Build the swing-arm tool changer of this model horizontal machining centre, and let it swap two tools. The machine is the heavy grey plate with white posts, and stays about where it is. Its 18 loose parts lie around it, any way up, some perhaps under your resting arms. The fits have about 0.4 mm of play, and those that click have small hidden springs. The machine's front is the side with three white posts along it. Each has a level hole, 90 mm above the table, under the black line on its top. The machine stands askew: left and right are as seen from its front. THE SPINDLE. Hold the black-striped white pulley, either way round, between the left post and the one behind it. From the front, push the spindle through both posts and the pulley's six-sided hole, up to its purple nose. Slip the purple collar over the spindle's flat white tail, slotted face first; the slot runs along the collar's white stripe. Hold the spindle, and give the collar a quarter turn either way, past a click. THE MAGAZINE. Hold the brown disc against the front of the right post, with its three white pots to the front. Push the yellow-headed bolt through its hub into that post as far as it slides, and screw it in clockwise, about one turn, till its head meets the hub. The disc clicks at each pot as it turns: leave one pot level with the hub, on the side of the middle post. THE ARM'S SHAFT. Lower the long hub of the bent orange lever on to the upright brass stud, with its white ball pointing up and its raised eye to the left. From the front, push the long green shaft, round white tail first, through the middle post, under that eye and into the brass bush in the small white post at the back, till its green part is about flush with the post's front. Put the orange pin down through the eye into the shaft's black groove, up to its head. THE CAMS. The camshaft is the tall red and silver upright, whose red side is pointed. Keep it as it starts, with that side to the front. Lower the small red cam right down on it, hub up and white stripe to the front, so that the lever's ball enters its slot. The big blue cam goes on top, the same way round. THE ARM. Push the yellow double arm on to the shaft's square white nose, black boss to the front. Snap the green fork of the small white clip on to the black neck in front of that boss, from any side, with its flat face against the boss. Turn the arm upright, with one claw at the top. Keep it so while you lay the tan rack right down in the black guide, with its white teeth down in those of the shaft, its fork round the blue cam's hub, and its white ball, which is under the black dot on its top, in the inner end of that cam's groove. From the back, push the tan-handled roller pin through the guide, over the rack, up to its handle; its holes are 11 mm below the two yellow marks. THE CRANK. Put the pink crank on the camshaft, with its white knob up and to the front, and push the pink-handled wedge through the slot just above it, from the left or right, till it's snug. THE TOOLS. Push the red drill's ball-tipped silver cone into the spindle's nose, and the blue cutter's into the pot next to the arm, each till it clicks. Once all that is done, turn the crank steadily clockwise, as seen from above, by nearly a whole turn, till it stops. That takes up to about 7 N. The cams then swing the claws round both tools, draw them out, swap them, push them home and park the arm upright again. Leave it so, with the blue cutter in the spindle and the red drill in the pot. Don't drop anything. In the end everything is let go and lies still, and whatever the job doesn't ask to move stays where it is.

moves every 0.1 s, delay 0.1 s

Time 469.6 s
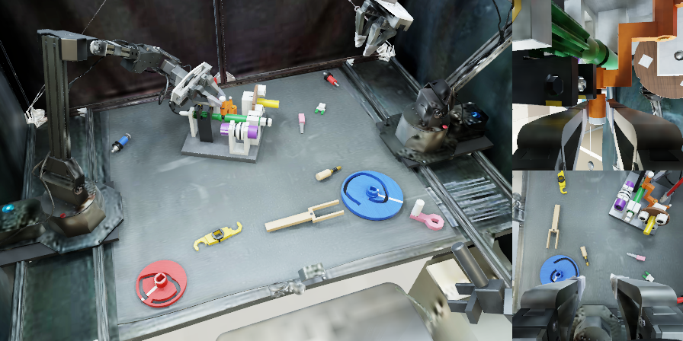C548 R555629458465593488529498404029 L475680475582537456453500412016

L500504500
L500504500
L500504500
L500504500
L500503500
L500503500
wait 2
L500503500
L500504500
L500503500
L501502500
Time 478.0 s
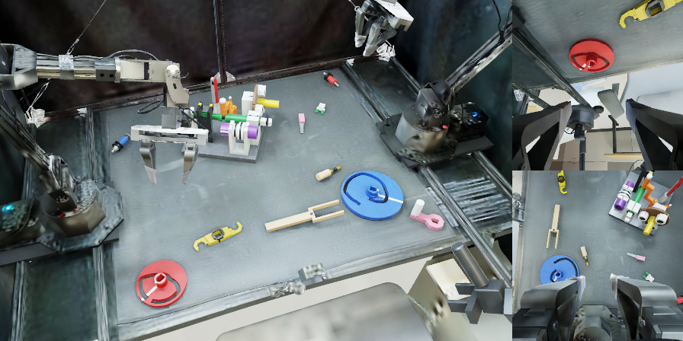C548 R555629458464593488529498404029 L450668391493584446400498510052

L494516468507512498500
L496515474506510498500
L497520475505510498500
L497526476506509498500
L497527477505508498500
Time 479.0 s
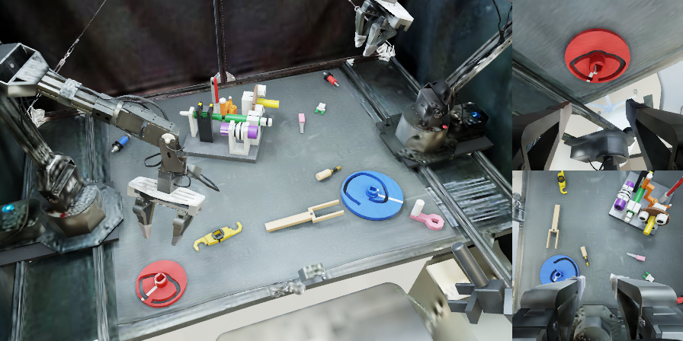C548 R555629458464593488529498404029 L446688370485591461407500536052

L496529488504506498500
L497524491503506499500
L498519493502505499500
L499516496502503499500
L499514498
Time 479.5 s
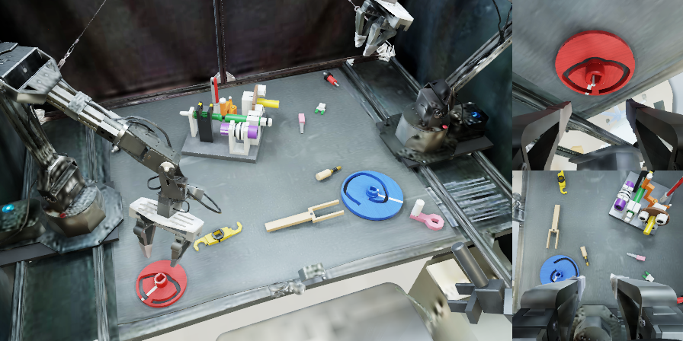C548 R555629458464593488529498404029 L446697365485592465409501542052

L499513498
L499512499
L499509499
L499508500
L499508499
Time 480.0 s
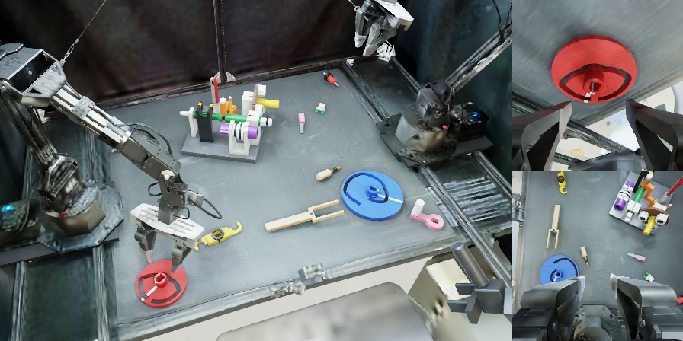C548 R555629458464593488529498404029 L445701365485593465409501542052

L499508499
L499507500
L499507500
L500505500
L499504500
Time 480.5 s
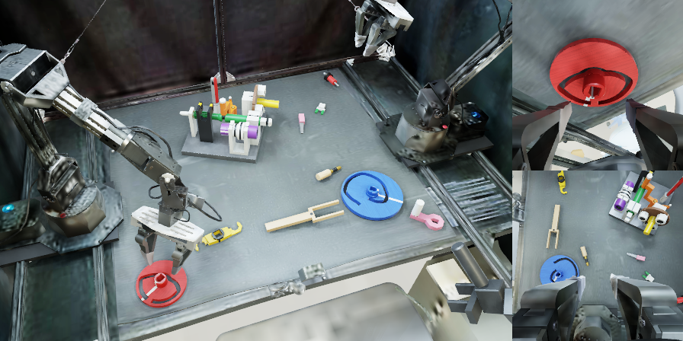C548 R555629458464593488529498404029 L446702365485593465409501542052

L499503500
L499503500
L500503500
L500503500
L499503500
L499502500
L499502500
L499502500
L499502500
L499502500
L500502500
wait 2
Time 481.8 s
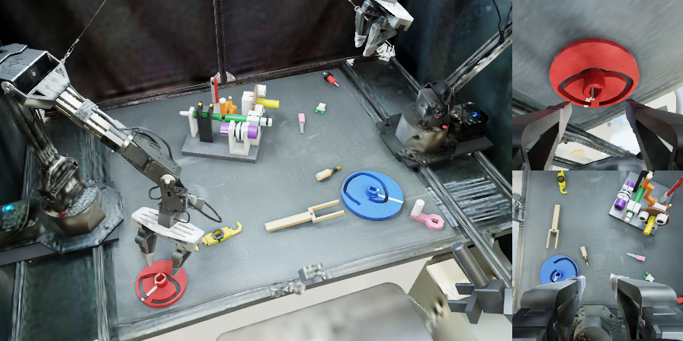C548 R555629458464593488529498404029 L445703365485593466409501542052

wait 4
L500505499
L498511498500501500500
L497514497
L497513496
L498511497
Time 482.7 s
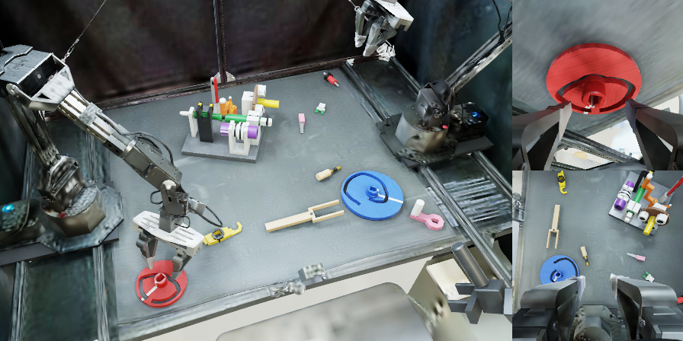C548 R555629458464593488529498404029 L445707364485593466410501544052

L498509497
L497508498
L497507498
L497506498
L498505499
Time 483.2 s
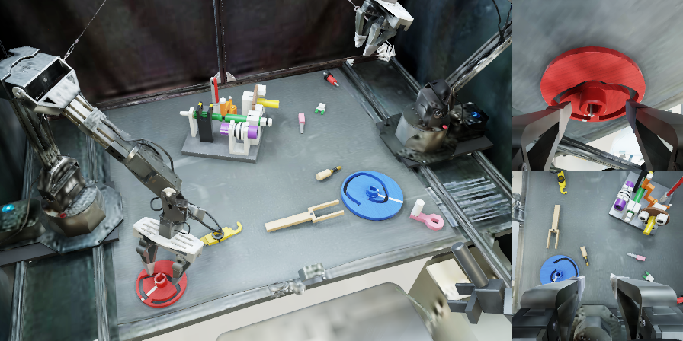C548 R555629458464593488529498404029 L445710363485593466410502544052

L498504499
L498504499
L498503499
L498502499
hold
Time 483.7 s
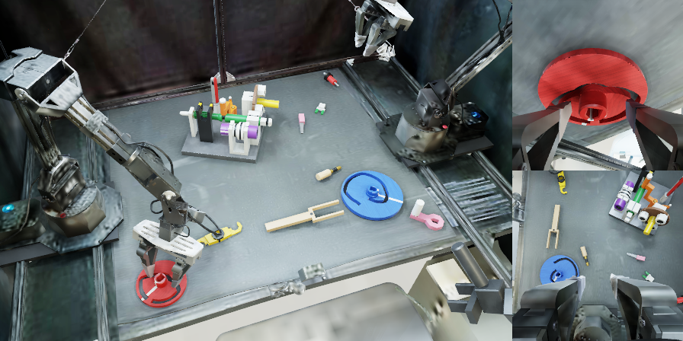C548 R555629458464593488529498404029 L444711362485593466410502544052

hold
hold
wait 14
L500499500500500500460
L500500500501500500460
L500500501501500500461
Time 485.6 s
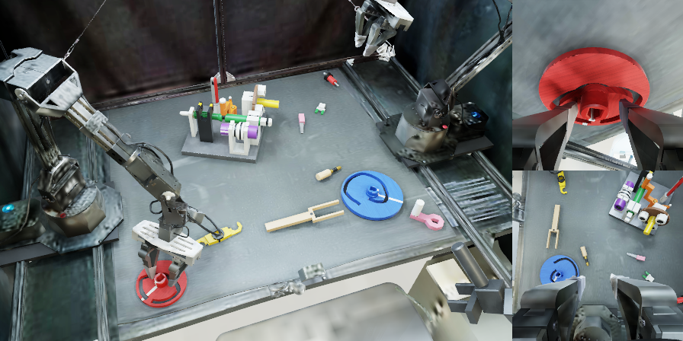C548 R555629458464593488529498404029 L444712362485593466410501544028

L501500500500500499473
L500500500500500499473
L500500500500500500473
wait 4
L500494500
L500487500
L501476500
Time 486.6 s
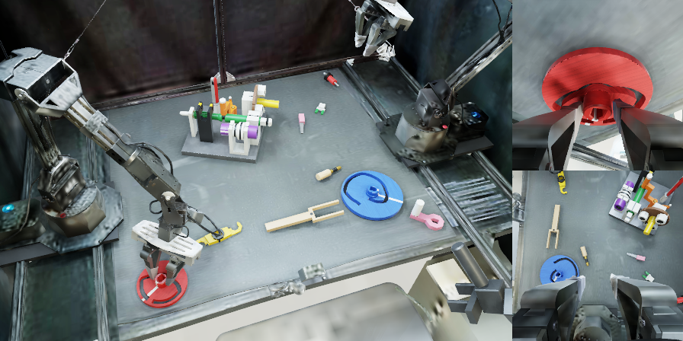C548 R555629458464593488529498404029 L443710363483593467410500544028

L503467499
L505468498
L505474498
L505482498
L505485498
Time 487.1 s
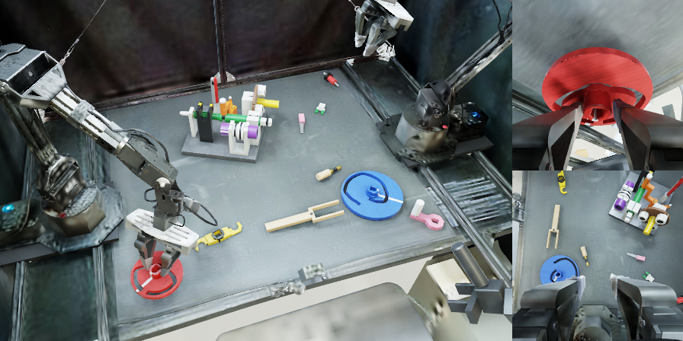C548 R555629458464593488529498404029 L443701363483593467410499544028

L506488498
L505491498
L506493499
L505494498
L506494498
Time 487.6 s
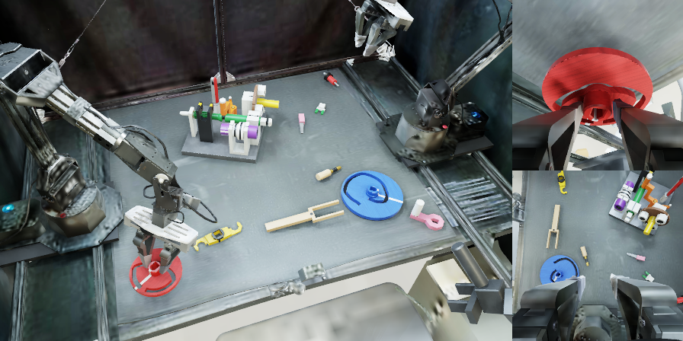C548 R555629458464593488529498404029 L442699363483593467410499544028

L506494498
L505495498
L506495498
L505495499
L505495499
L505495498
L505496498
L505496498
L505495499
L505495499
L505496498
L505496498
L505495499
L505495498
L505496498
L505496499
L505495499
L505496498
L505496498
L505495499
L505495499
L505496498
L506487504500497498490
L508477511500494498490
L511461522499489498490
L514451531499485498490
L514446536499483498490
